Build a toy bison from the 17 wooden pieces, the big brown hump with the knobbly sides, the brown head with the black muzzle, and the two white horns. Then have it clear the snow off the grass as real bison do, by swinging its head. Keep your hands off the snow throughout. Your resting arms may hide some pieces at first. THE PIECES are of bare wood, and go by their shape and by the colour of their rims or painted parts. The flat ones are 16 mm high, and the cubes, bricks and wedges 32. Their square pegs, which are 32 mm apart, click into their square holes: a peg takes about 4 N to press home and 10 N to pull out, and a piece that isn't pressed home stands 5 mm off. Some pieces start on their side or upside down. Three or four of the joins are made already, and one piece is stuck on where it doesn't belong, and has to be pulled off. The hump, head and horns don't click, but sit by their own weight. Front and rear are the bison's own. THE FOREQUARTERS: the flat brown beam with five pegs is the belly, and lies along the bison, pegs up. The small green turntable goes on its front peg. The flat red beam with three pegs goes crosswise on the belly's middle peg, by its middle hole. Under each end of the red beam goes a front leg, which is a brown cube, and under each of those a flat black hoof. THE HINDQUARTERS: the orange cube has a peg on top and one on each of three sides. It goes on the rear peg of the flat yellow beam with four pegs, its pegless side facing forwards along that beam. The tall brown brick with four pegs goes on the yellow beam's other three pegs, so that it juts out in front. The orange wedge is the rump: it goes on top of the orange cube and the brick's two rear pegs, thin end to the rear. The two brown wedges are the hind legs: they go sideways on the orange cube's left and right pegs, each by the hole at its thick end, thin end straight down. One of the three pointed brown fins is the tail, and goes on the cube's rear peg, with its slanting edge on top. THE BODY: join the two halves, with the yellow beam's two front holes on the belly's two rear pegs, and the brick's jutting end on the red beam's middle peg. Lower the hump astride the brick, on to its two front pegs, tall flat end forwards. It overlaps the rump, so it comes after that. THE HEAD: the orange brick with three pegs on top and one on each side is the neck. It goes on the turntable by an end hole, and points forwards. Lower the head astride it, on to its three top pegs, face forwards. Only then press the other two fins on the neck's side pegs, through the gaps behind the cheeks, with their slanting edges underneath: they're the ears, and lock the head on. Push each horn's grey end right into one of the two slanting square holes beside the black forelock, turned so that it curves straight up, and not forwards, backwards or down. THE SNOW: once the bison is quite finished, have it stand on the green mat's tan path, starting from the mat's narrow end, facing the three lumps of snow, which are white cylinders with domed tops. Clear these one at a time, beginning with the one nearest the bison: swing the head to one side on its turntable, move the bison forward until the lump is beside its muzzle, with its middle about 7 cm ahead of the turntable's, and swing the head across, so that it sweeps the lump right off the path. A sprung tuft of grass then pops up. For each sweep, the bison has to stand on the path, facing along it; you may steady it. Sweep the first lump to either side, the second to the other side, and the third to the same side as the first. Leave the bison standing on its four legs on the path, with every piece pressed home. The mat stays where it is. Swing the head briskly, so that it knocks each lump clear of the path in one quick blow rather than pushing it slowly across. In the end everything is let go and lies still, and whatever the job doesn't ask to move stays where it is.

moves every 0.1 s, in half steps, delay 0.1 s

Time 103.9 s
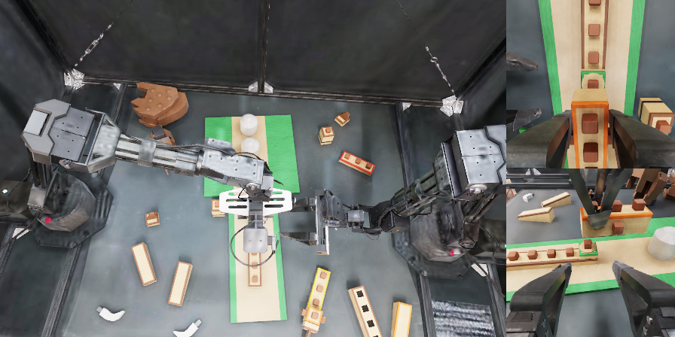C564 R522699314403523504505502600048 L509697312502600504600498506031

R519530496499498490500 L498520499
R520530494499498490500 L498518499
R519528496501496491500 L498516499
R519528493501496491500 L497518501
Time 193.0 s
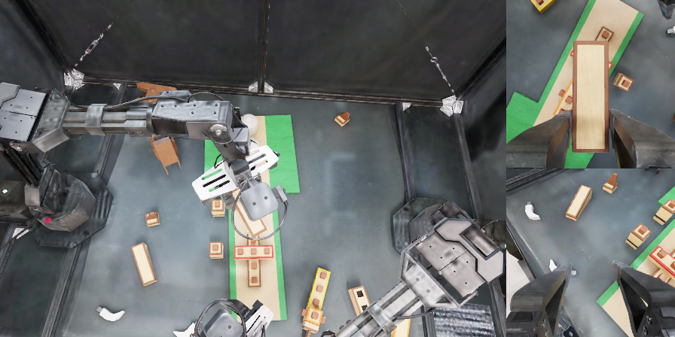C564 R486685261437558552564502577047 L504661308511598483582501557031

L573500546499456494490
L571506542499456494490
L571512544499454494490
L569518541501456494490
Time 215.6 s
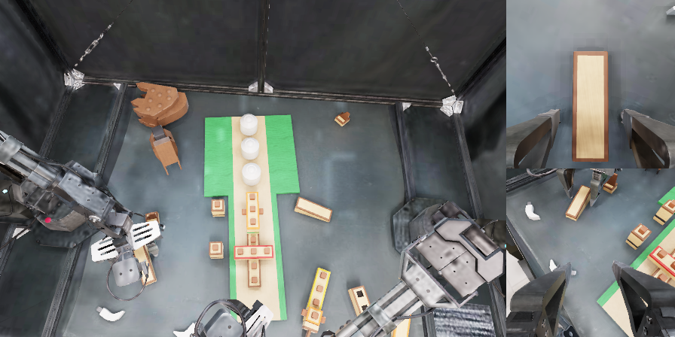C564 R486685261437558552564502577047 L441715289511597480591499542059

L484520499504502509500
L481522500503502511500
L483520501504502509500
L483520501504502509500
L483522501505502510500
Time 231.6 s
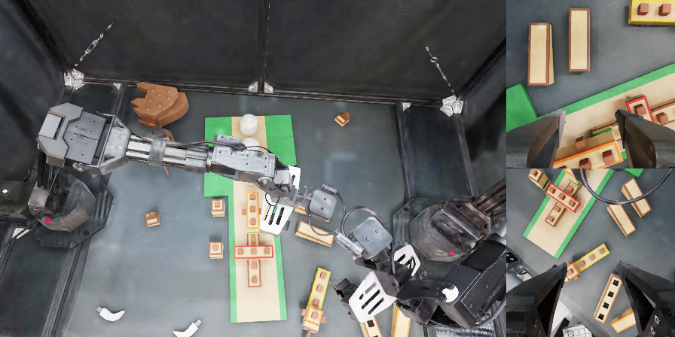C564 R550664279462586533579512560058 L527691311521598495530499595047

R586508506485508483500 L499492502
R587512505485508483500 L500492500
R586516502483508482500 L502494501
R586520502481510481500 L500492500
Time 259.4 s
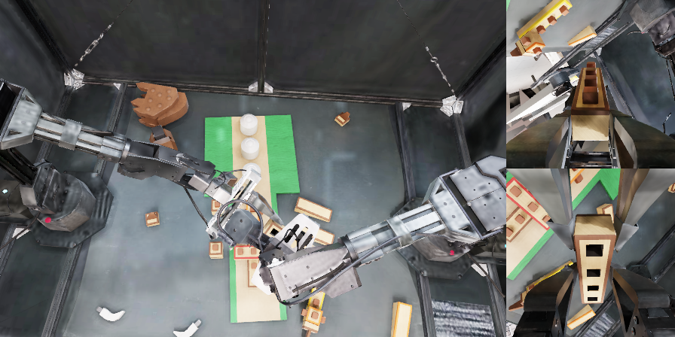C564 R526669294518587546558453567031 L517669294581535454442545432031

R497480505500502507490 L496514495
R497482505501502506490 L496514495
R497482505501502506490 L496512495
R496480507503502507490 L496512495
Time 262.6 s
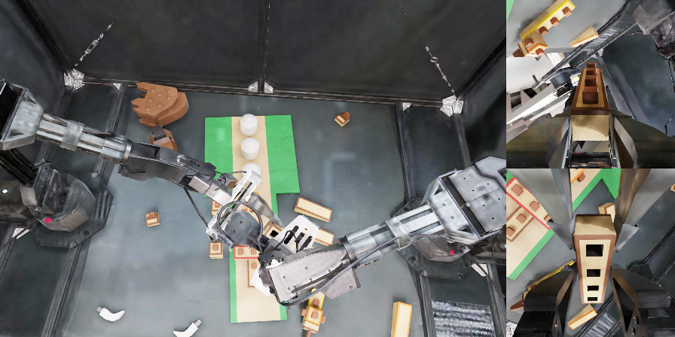C564 R526671293518587545558453567031 L517670294581535453441545433031

R497474508503502507516
R497474508501502506500 L504486500
R497474508500502507500 L504486500
R497474508500502507500 L504488500
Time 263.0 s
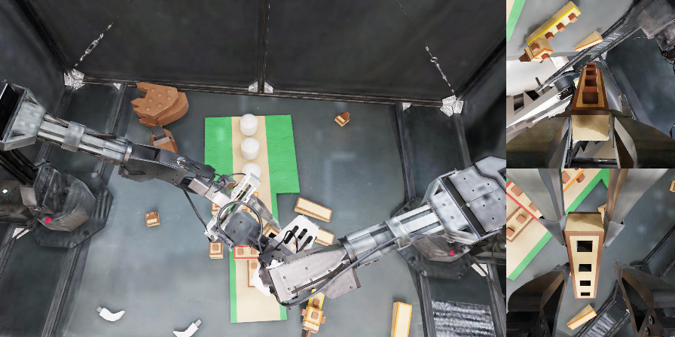C564 R526670294518587546558453567050 L516672294580538453440544433031

R497474508500504507500 L503488502
R493450496500504507500 L502488501
R490428482500502507500 L504486500
R488414474503502507500 L504488500
R487410471503502507500 L503486502
R487414471496506510500 L504482505513496494490
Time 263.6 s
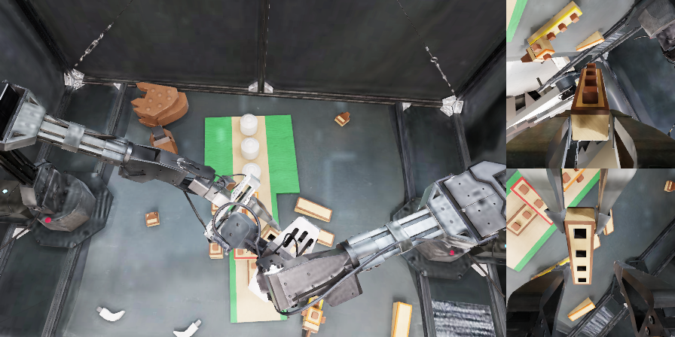C564 R525662290518587546558453566051 L516673293579538453439545434031

R486416473493508512500 L506478513530492490490
R490422482483514520500 L503470514539492487490
R493430493477518526500 L501458513541492483490
R493434503470524529500 L502454515541492483490
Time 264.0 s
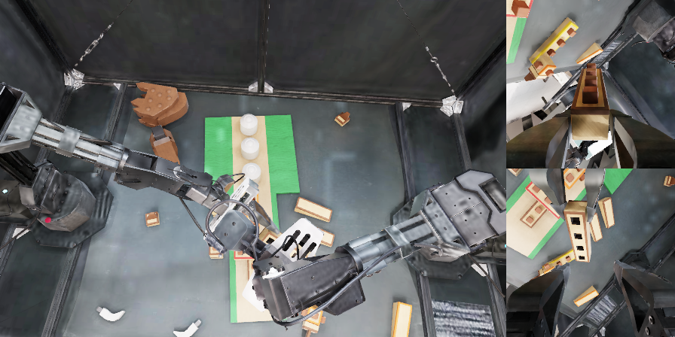C564 R523652285516590541562459567051 L516675293581545462441558444031

R493428515468530532500 L501456517540490485490
R494426525469532530500 L501454517539490487490
R496428528469532528500 L502450515540492485490
R495434530468534525504 L504446517542492486490
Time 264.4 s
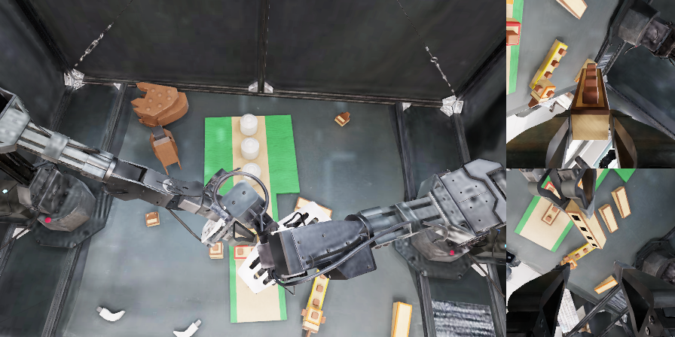C564 R522646286510597523576477561051 L514674295583550477445574461031

R496436533468536525500 L507440516542492486490
R497442538470536521500 L508440517541492488490
R496446540471538520500 L507438516541492488490
R497454543473538516500 L506438518541490490490
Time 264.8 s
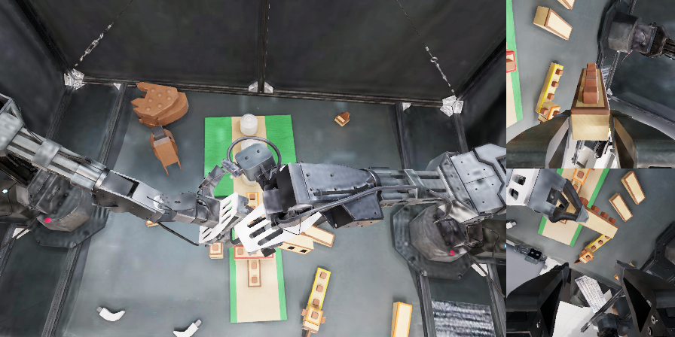C564 R521640290505600504589494546053 L513672296585552492447583482031

R497458546473538514500 L505440515541490490490
R499466547473538509500 L506444513541490495490
R501472548474540507500 L506452513542490498490
R501478548475540506500 L507458516540488499490
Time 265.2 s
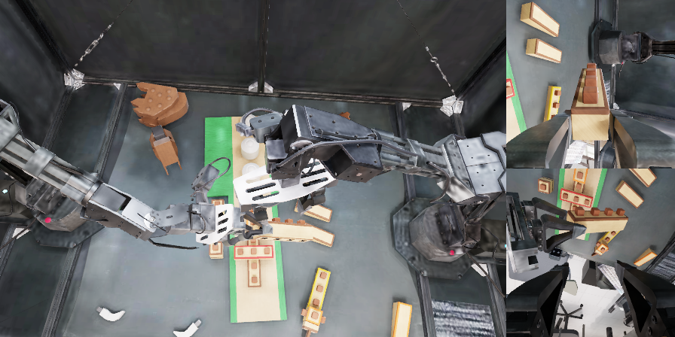C564 R519638297501599488597502525053 L512667298585551510448585505031

R502478546475538503500 L507462516541488502490
R501484543474538500500 L507462516540488504490
R501488540474538500500 L506464513539486505490
R502494539473538497500 L506466513539486505490
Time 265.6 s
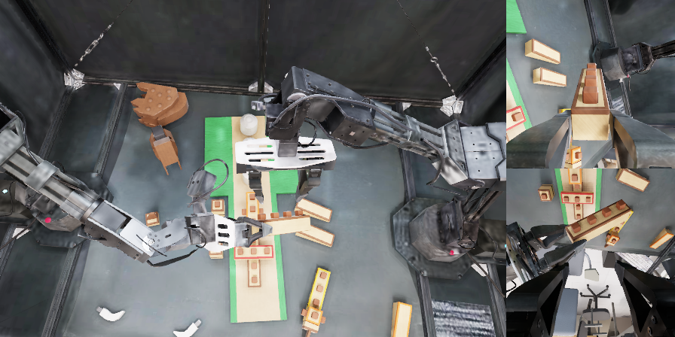C564 R518638304498596473600502501053 L512664299582550527443578525031

R503496537474536496500 L504468512538484507490
R503498533474534493500 L504470512537484509490
R503500530474534493500 L506470513538482512490
R502508527471534489500 L506472513536480511490
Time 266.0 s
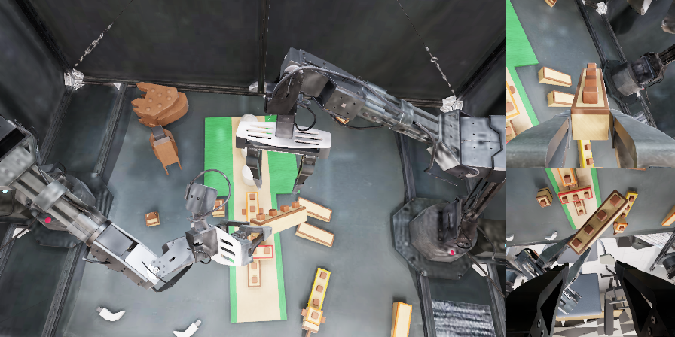C564 R518641309497591458598494480053 L511663300575548546435564540031

R501512524472532488500 L504476512535480512490
R499518521472530485500 L504492512525482509490
R499522516470530484500 L504504512518484504490
R500524512471528482500 L507498511509490501490
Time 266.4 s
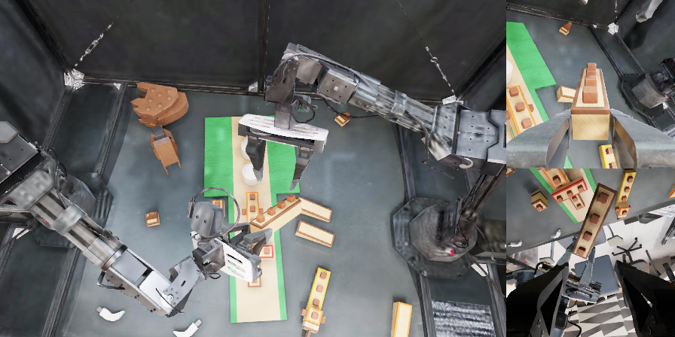C564 R518645313496583444592480465053 L510664301565544562425548545031

R499526509471528482500 L510484511502494497490
R500526504471526479500 L509474508499496494490
R501524503471524479500 L510472511498496492490
R501514503481518486500 L507472511498498492490
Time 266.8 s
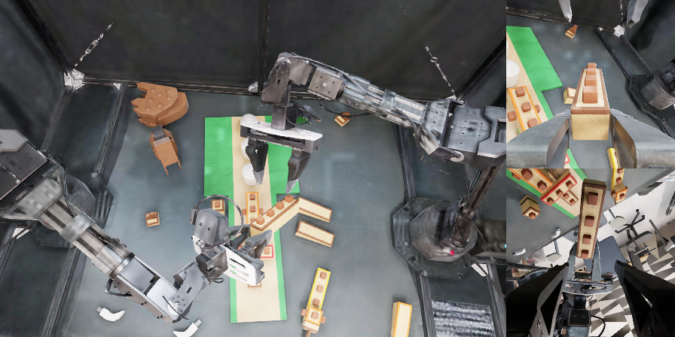C564 R517651313497572431581462456053 L510666301563543565423545545031

R501510498490512494500 L508474510497498493490
R501508494495506497500 L508474510497498493490
R501504491496504500500 L507474511497496493490
R503502492 L505474510497496493490
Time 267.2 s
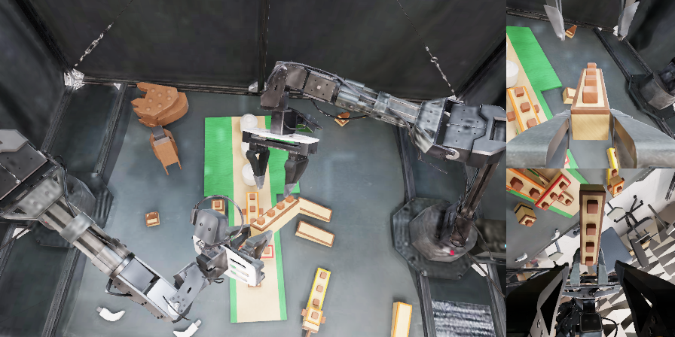C564 R517655313497568427577455455053 L510666301563543564423545546031

R503502492497504501500 L507472511497496493490
R501502491 L507474511497496493490
R500500488499502502500 L507474511497496493490
R501494491 L507474511497496493490
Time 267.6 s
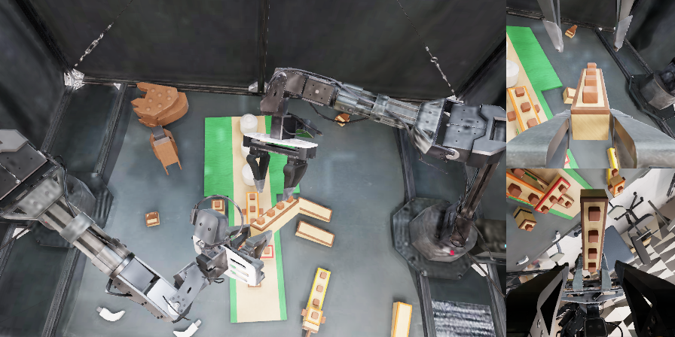C564 R517658312496567425575452454053 L510666301563543565423545545031

R501488494 L508472510498496492490
R502484497 L507474511497496493490
R502484497 L507472511497498493490
R502484497 L507472511497496493490
R502484497 L508470510498496492490
R502484497 L508472510498496492490
R502484497 L508472510497498493490
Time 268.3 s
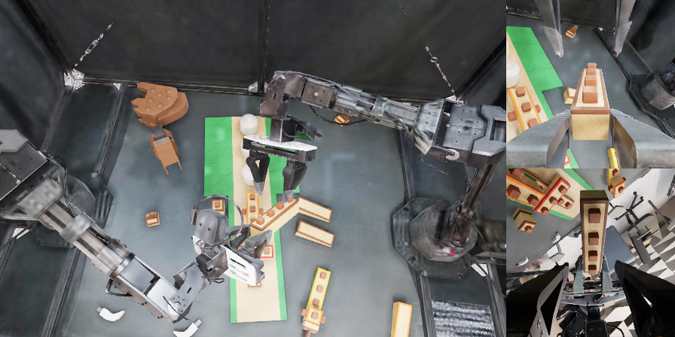C564 R517659311497566425574452454053 L510666301563543565423545545031

R502484497 L508472510497498493490
R502484497 L508472510497498493490
R502484497 L507472511498496492490
R502486497 L508472510498498492490
R502488497 L508472510497498493490
R503492499 L507474511497496493490
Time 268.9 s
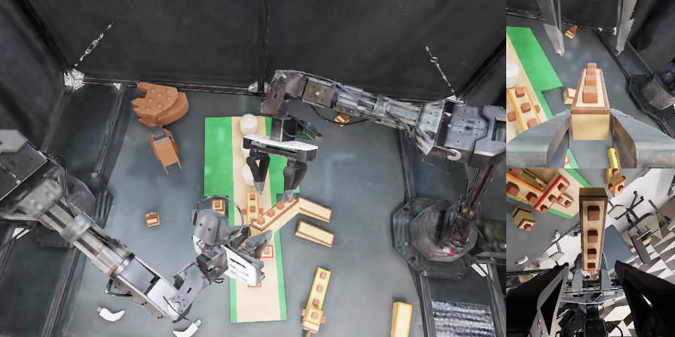C564 R517658311496566425575452454053 L510666301563543565423545546031

R502492501 L506472509497496493490
R503492499 L507474511497496493490
R502492501 L508472510497496493490
R502492501 L508472510497498493490
R502492501 L507472511497498493490
R502492501 L506474509497498493490
R502492501 L507472511497496493490
R500494500 L507474511497496493490
R500496500 L507472511497496493490
